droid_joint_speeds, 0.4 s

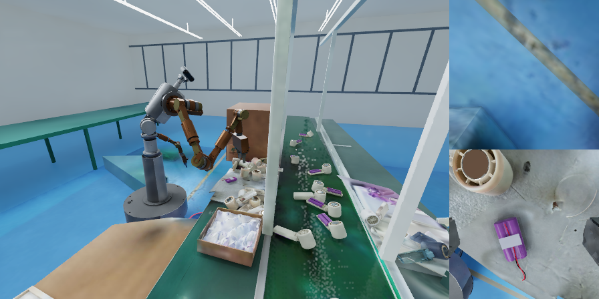R joints 120 -43 -29 -120 56 136 9, 493 -669 154, 11 -5 -99, -14 -99 3, 66. L joints 72 97 -94 -82 8 46 -17, 383 466 -339, 22 0 -98, 3 -100 1, 84. Base. Head -52 62. Camera -56 -1624 614, 39 86 -34, 91 -41 0

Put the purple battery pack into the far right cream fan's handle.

[-0.43, -0.29, -0.06, -0.09, -0.01, -0.31, -0.48, 0.28, 0.00, 0.00, 0.00, 0.00, 0.00, 0.00, 0.00, 0.00, 0.000, 0.000, 0.000, 0.00, 0.00]
